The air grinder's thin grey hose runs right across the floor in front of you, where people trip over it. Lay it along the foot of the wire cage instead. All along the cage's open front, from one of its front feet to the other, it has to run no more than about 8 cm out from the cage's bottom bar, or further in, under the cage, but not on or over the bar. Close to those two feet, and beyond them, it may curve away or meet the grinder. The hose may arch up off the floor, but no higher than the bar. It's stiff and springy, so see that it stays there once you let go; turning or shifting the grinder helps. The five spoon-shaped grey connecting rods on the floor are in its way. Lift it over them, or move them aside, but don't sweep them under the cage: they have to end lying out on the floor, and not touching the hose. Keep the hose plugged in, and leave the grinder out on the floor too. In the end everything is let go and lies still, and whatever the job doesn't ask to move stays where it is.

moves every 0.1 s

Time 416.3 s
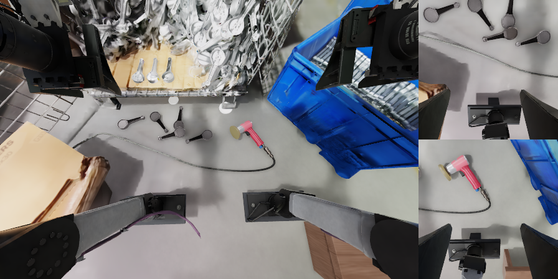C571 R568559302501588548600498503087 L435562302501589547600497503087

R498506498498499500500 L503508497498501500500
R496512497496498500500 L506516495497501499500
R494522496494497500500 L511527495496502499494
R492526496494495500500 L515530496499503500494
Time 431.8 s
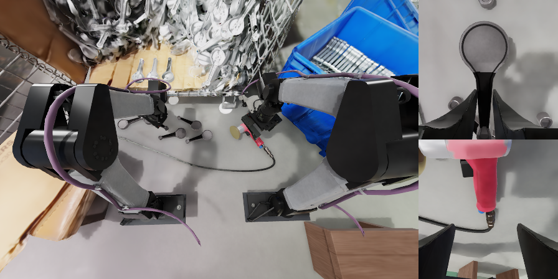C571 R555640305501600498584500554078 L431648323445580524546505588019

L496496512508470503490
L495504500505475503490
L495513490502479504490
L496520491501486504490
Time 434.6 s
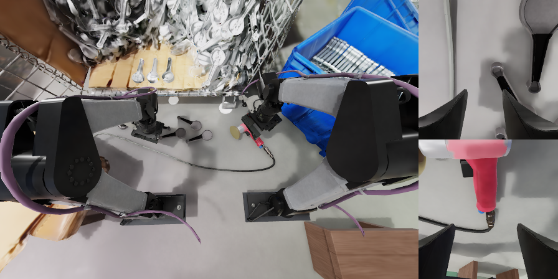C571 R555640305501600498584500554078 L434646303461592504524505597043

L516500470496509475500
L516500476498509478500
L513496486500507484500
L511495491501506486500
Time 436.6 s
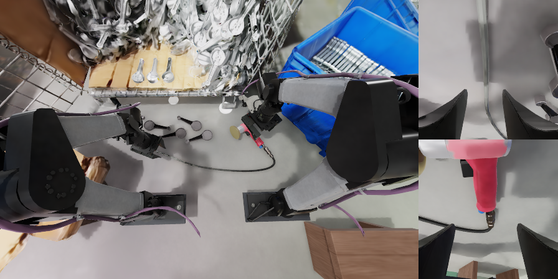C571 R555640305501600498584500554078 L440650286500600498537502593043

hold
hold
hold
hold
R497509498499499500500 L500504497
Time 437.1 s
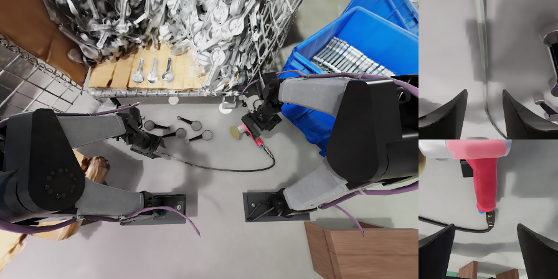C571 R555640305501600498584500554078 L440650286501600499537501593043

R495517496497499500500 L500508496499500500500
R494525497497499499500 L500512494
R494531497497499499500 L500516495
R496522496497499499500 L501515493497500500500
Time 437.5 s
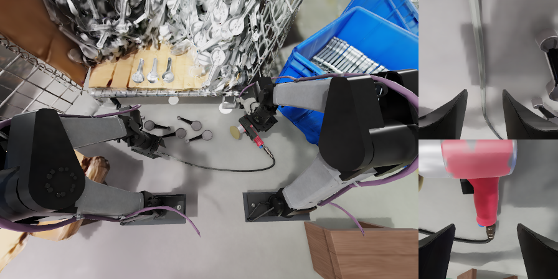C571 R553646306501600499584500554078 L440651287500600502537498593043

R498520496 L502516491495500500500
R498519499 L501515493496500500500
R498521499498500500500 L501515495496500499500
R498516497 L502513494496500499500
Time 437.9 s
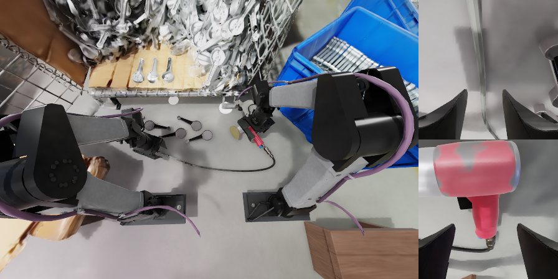C571 R553651307501600499584500555078 L440654287500600502537499593043

R498513497 L502512494496500499500
R499513497 L502511495496500499500
R499514497 L502511494496500499500
R498514497 L501511495497500500500
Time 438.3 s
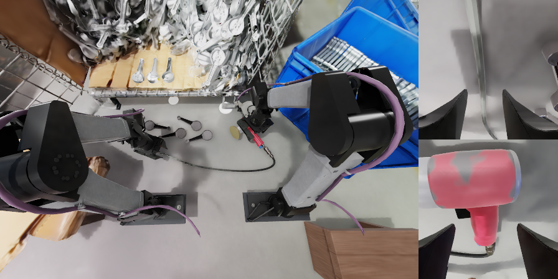C571 R553654307501600499584500555078 L440656287500600501537499593043

R498514497 L501511496497500500500
R498514498 L502512494496500499500
R498511497 L502511493496500499500
R498507497 L502508494496500499500
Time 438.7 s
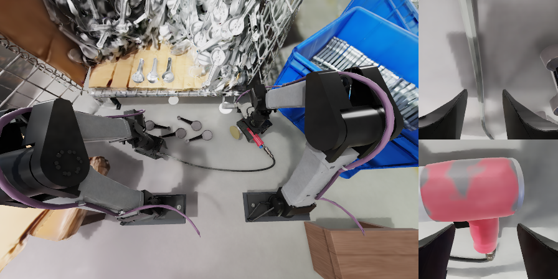C571 R553657307501600498584500554078 L440658288500600502537498593043

R498505498 L502507493496500499500
R498505498 L502507493496500499500
R498505498 L502507493496500499500
R498505498 L501505495497500500500
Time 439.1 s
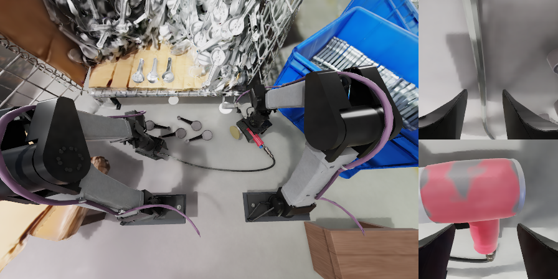C571 R553657307501600498584501555078 L440659286501600499537500593043

R499504498 L501502497
R499502500
hold
hold
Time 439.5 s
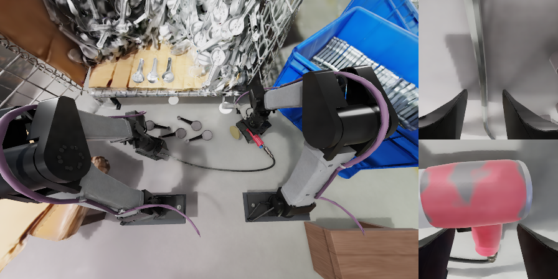C571 R552658307501600497584501555078 L440659286501600499537501593043

hold
hold
R500499501501500500460 L500500499500500500460
R500499501501500500460 L500500500500500500460
R500499501501500500460 L500500500500500500477
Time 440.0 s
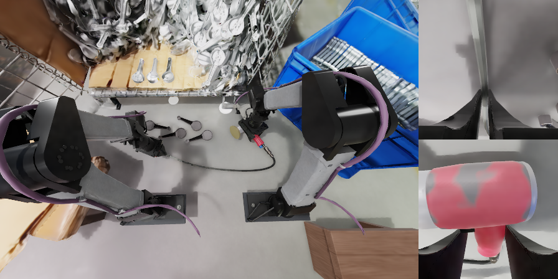C571 R552658307500600497584502555046 L440659286501600499537501593007

R502499501501500499460 L500500500500500500493
R502499501501500499460 L500500500500500500493
R502499501501500499460 L500500500500500500493
R502494500 L499495502
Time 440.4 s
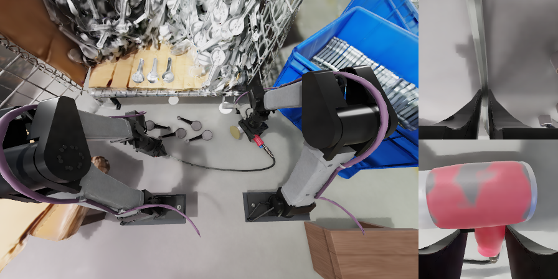C571 R552658307500600497584502555046 L440659286501600499537501593007

R501488499502500499490 L499489505501500501493
R501478495 L498478509
R501468492 L497467516504500501493
R501457489 L495459523507500502493
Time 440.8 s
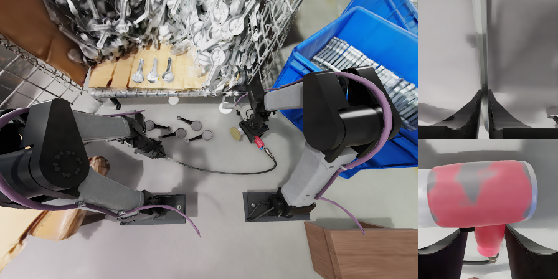C571 R552658304501600495584502554046 L441656283503600492537506593007

R500448492504500500490 L495456526508500502493
R497456502506500502460 L496468521507500502493
R496469509507499502460 L497480519507500502493
R496479510507499502460 L498488516506500502493
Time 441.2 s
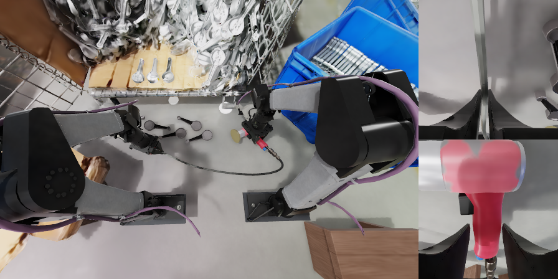C571 R553650300503600493584502554040 L440648285502600494537504593007

R496481509506499502490 L498489514505500502493
R496481509506499502490 L498489514505500502493
R496481509506499502490 L498489515506500502493
R496482508506499502490 L498491513505500502493
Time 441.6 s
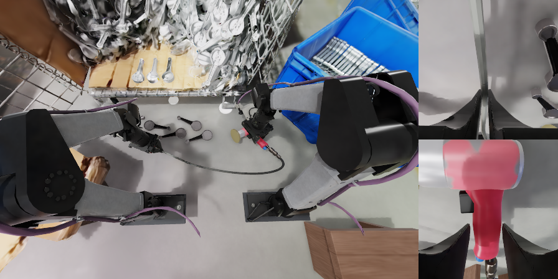C571 R553648301502600495584501554040 L440646288501600497537502593007

R497485508505500502490 L498494508503500501493
R498492505503500501490 L499498504
R499497503
R500499502
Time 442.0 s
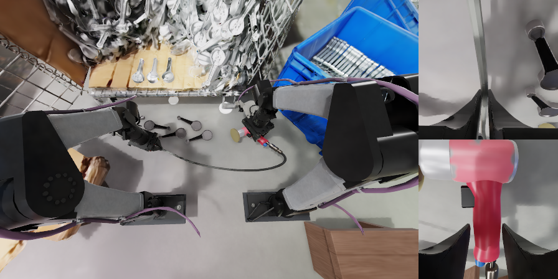C571 R552645302501600498584500554040 L440645289501600499537501593007

R500499502
R502507495498500500490
R504514488496501499490
R505523485495501499490
R507530481494501499490
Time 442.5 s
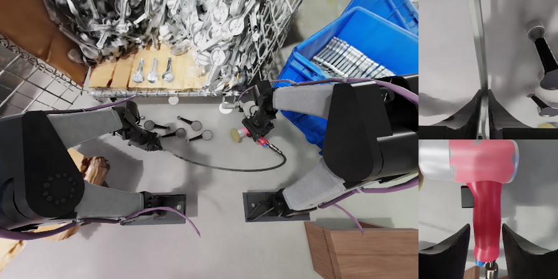C571 R552646302501600498584500554040 L440645289501600499537501593007

R507531480494501499490
R506532482494500499490
R506533484495500499490
R506533485494500499490
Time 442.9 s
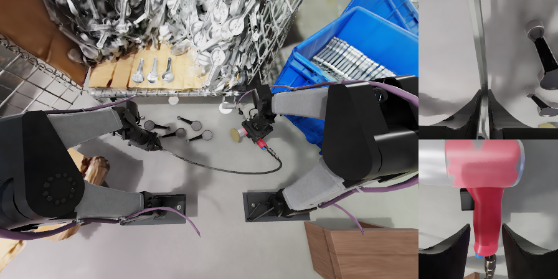C571 R553649301501600501584498554040 L440645289501600499537501593007

R506529487495500499490
R506525489495500500490
R505522489495500500490
R505521489495500499528
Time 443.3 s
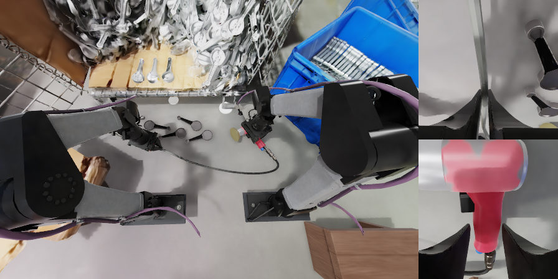C571 R553651302501600502584498555041 L440645289501600499537501593007

R506521488495500499528
R506521487494500499525
R506520484493500499500
R506520484493501499500
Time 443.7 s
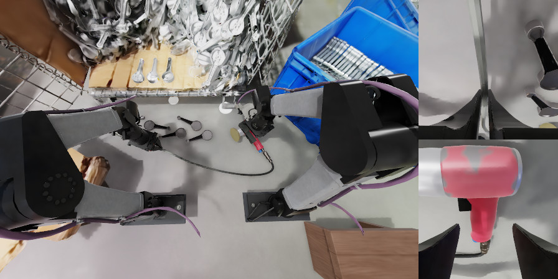C571 R552651303501600504583497555067 L440645289500600499537501593007

R505519483492501499500
R504516483493501499500
R503513487495500499500
R502510493
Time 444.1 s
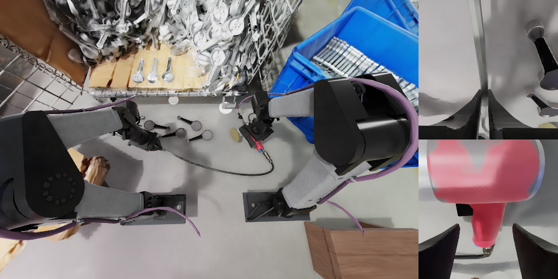C571 R554656299501600498584500555067 L440645289500600499537501593007

R502509496
R502506497
R501503498
hold
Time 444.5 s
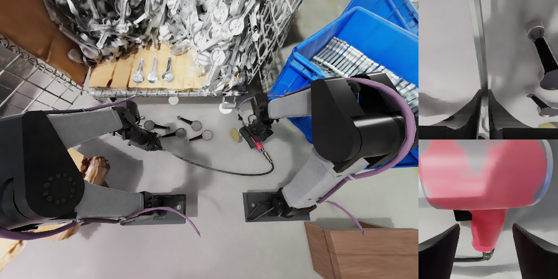C571 R554658299502600498584500555067 L440645289500600499537501593007

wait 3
R498501504501500500495
R496501509501499501495
R494500511501500501492
R493498514501500500495
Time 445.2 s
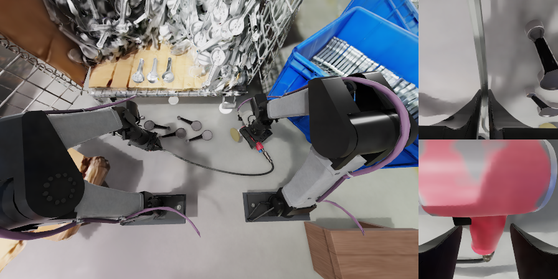C571 R554659299502600497584500555059 L440645289500600499537501593007

R494497513
R495497509
R495497507501501500460
R495497506501501500460
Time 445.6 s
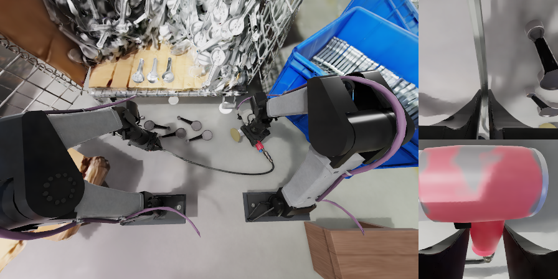C571 R554659300502600497584500555041 L440645289500600499537501593007

R496497506501500500460
R496497506501500501460
R496497507501500501460
R496497507501500500460
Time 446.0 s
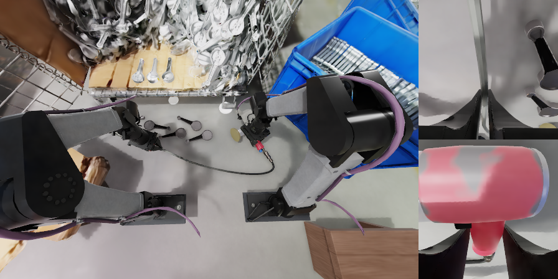C571 R554659300502600496584500555041 L440645289500600499537501593007

R497493507 L499500501
R497488508503500501490 L498499501
R496485508503505501490 L492497507501499500493
R495481509504509501490 L487496512502498500493
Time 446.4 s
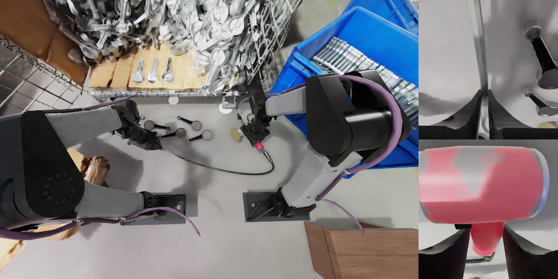C571 R553659299503600494585501553041 L439644291500600500537500593007

R493478509504515501490 L479494517502497500493
R493476511505520501490 L472494516501497500493
R492476514507523501490 L470493514500496500493
R492476517508525500490 L470493512501497499493
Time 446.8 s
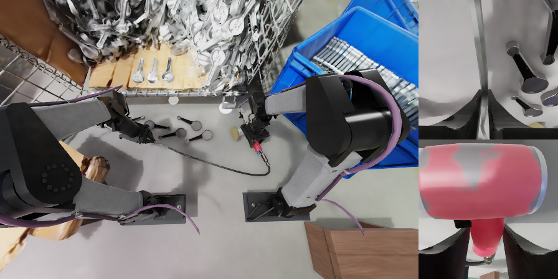C571 R551657297502600491593502537041 L431640297499600503533498594007

R494476518508526500490 L470493513501495499493
R496476518509527499490 L471494514502493498493
R497477517509525499490 L473496514502492498493
R498478517509523499490 L477499512502493498493
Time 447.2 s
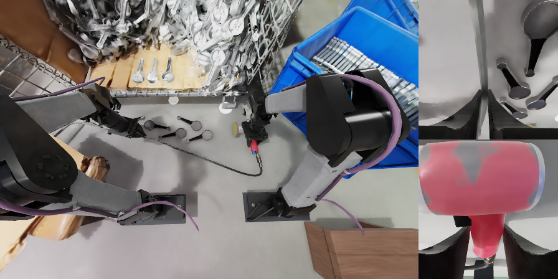C571 R548657297500600490599501515041 L422637302499600505526495596007

R500478518509520499490 L481501510502494497493
R502478517509515499490 L488502505501495497493
R503478517509512499490 L490503504501496497493
R504478517508511499490 L490503503501496497493
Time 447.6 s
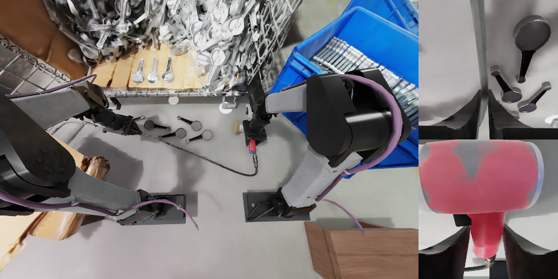C571 R547656297500600490600500503041 L418637305498600507522494597007

R505478517508511499490 L489504504500496497493
R505478517509511498490 L490504503500496498493
R506478517509511498490 L490504503501496498493
R506478517509511498490 L490504503501496498493
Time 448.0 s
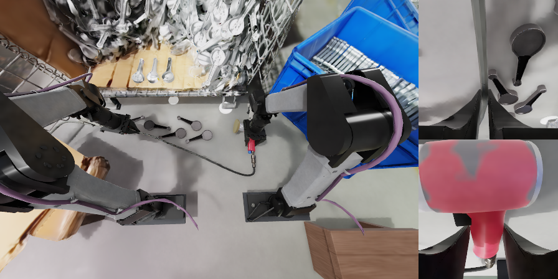C571 R546656297499600490600500495041 L415637306498600508520493598007

R507479517509510498490 L491504502500496497493
R507479517509508498490 L494505501500497497493
R508479516508506498490 L495504500500497498493
R508479516508505498490 L497504499500498498493
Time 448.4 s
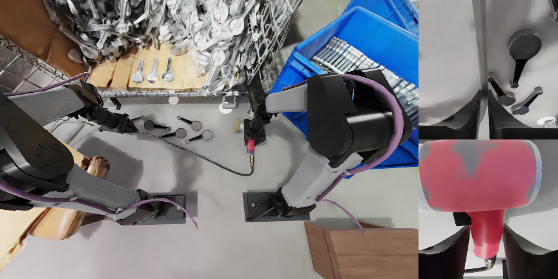C571 R546656297499600490599500490040 L414637307499600508519492598007

R508479516508504498490 L498504499499498498493
R509479516508503498490 L498504499499498498493
R507481516508502499490 L497504499500498498493
R504484515508501499490 L498504499500498498493
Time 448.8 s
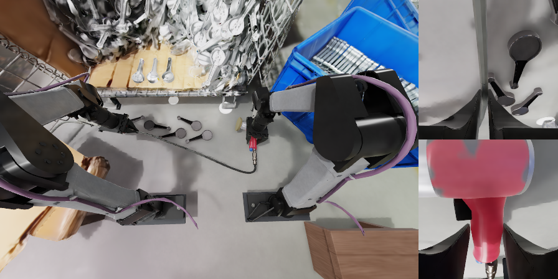C571 R548653299501600494599498486040 L413637307499600508518492598007

R501490511506500500490 L499503499
R499495507503499500490 L501502499
R498499503
R498500502
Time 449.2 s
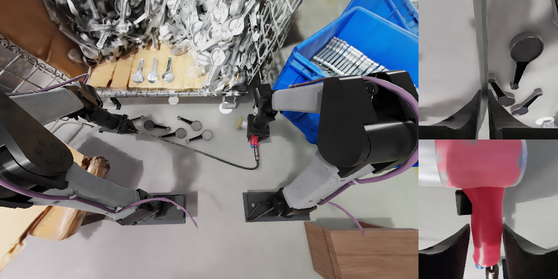C571 R549651301502600497599498486040 L413638306500600508517492598007

R498500501
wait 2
R500500504500504501490 L496500505501498500493
R501500508501508501490 L493500509501497500493
R501501512501515501490 L485500515502494500493
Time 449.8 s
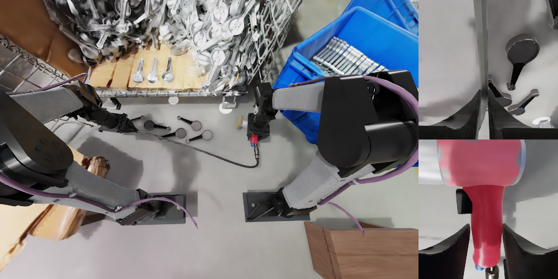C571 R548650303501600498599498483040 L412638308501600509515491599007

R501502512500521501490 L478500517503492501493
R502504511499525501490 L475499518504491501493
R502507509498527501490 L475499518504490501493
R502509506496528500490 L476499520504490500493
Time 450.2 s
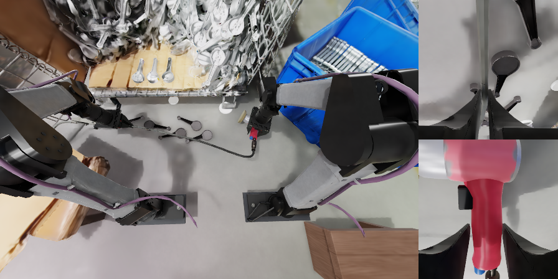C571 R548648308500600502592501462040 L405638314500599513506487599007

R502512504495529500490 L477499521504490500493
R503513504495529500490 L477499521504489501493
R504514503495529500490 L478499520504489501493
R504515504494529500490 L478499520504488501493
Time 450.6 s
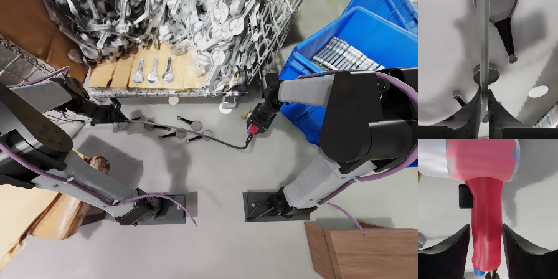C571 R548647312499600503579502439040 L399638321500598517495483598007

R504516506494529500490 L477500520505488501493
R504517510495529500490 L477503520504488501493
R504518513496530501490 L476505521504488501493
R503519516497531501490 L476509522505487501493
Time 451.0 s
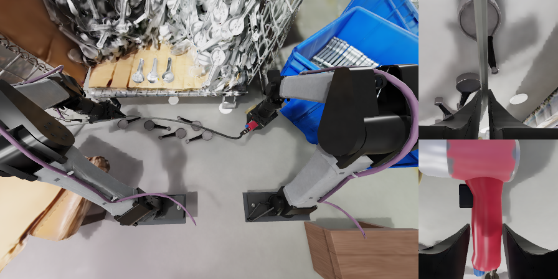C571 R547646318499600503560503420040 L393640327499598521484479596007

R503520517497531501490 L476512522505487501493
R503522518497531501490 L477515523505486501493
R504524519497531501490 L477516524505486501493
R504528518499531502490 L478518524505486501493
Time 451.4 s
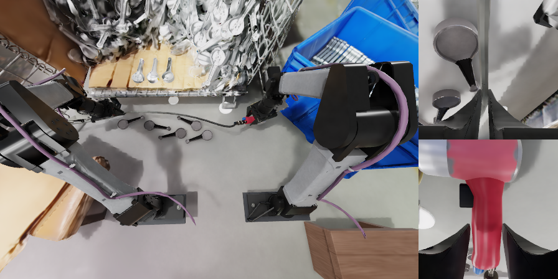C571 R546647325499600506536506407040 L387645334496597525472474593007

R505532518500531502490 L478519524505487501493
R506530509498523502490 L484513516504490501493
R506532508498521502490 L487513514502493501493
R507533508499520502490 L488512514502495501493
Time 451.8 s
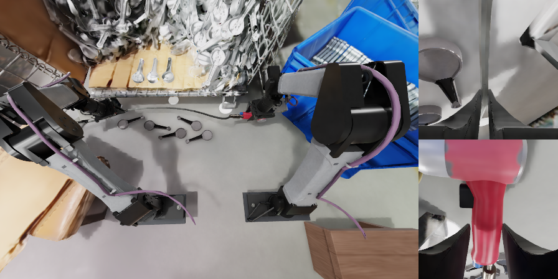C571 R546649332498599512514512402040 L383650340494596528464471589007

R506534507499519502490 L488513515502496502493
R507532503497519502490 L492514512501497501493
R507530497496517502490 L495512510
R507530496496516502490 L496510510
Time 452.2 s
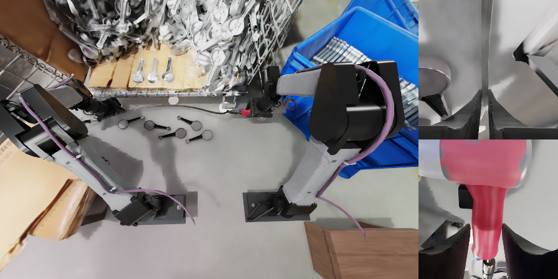C571 R546651337498599517499517401040 L381655342493596528461471587007

R507529494495515502490 L497508510
R506529491495513501490 L497506510
R506529492495515502490 L498506509
R506530493495518503490 L499506509
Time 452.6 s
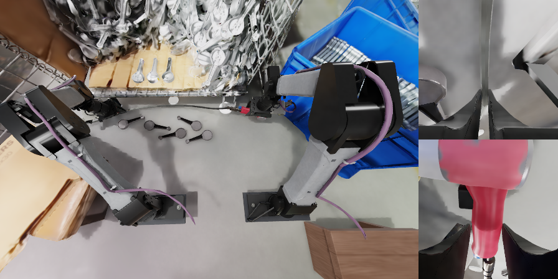C571 R547651339498598519487519403040 L380657343494596528460472587007

R506530493496519503490 L500506509501500503493
R505530490495515502490 L500504508501500503493
R505530486494510501490 L500502507
R504530484493506501490 L500501506
